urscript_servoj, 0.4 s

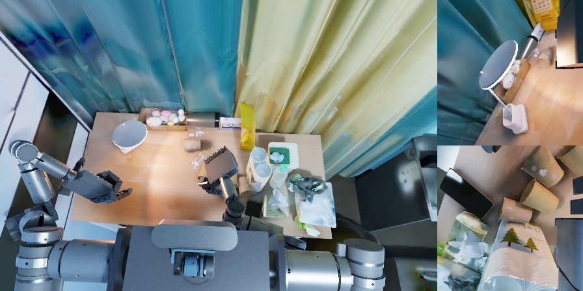R joints 114 -118 19 58 -39 -63 -138, 347 -59 203, -28 -44 -86, -92 37 11, 107, tips -104 -21 159, -168 -135 149, -147 -158 151, -51 -80 41, -35 -101 41. L joints -106 -51 -118 102 -88 -145 -27, 339 442 340, 93 1 -38, -10 -96 -27, 168, tips -105 4 160, -204 186 113, -181 211 113, -47 84 39, -29 104 40. Camera 3 -43 1404, 40 1 -92, 5 -100 1
servoj([1.9812, -2.0630, 0.3272, 1.0081, -0.6868, -1.1002, -2.4037]) # right
rq_move(87) # right
set_thumb([-0.104, -0.021, 0.159]) # right
set_index([-0.168, -0.135, 0.149]) # right
set_middle([-0.147, -0.158, 0.151]) # right
set_ring([-0.051, -0.080, 0.041]) # right
set_little([-0.035, -0.101, 0.041]) # right
servoj([-1.8543, -0.8874, -2.0562, 1.7799, -1.5278, -2.5291, -0.4729]) # left
rq_move(0) # left
set_thumb([-0.105, 0.004, 0.160]) # left
set_index([-0.204, 0.186, 0.113]) # left
set_middle([-0.181, 0.211, 0.113]) # left
set_ring([-0.047, 0.084, 0.039]) # left
set_little([-0.029, 0.104, 0.040]) # left

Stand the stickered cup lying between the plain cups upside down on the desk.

servoj([2.0942, -2.0495, 0.1708, 0.7557, -0.5632, -0.9576, -2.1876]) # right
rq_move(90) # right
set_ring([-0.052, -0.080, 0.041]) # right
set_index([-0.203, 0.186, 0.113]) # left
set_middle([-0.181, 0.211, 0.114]) # left
